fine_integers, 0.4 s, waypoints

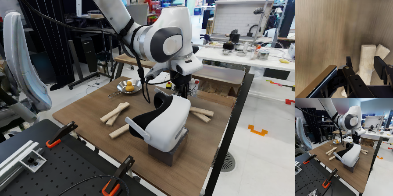R 673 -116 35, 10 -11 -99, 98 21 8, 40. Camera 196 -318 404, 65 52 -55, 60 -80 -4
67306,-11579,3544,18893,23183,-378,3966

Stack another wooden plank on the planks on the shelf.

68260,-11707,2592,18991,22937,-255,3992
